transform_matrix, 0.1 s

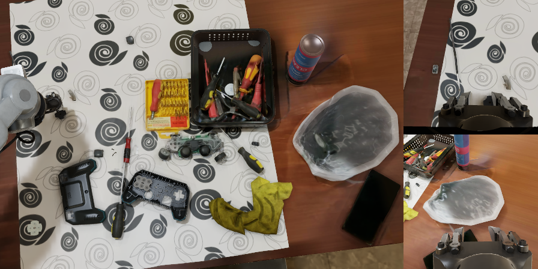R 297 -461 174, 53 19 -83, 36 -93 2, 48. L 590 306 33, 31 4 -95, 12 -99 0, 42. Camera 164 -5 1172, 26 -4 -96, -14 -99 0
right matrix: 0.766 0.365 0.529 0.297 0.312 -0.931 0.190 -0.461 0.562 0.019 -0.827 0.174; gripper: 0.048
left matrix: 0.942 0.124 0.311 0.590 0.118 -0.992 0.038 0.306 0.313 0.000 -0.950 0.033; gripper: 0.042

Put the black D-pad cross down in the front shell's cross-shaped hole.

right matrix: 0.766 0.366 0.529 0.297 0.312 -0.931 0.191 -0.461 0.562 0.019 -0.827 0.174; gripper: 0.047
left matrix: 0.941 0.133 0.311 0.588 0.126 -0.991 0.041 0.303 0.314 0.000 -0.949 0.034
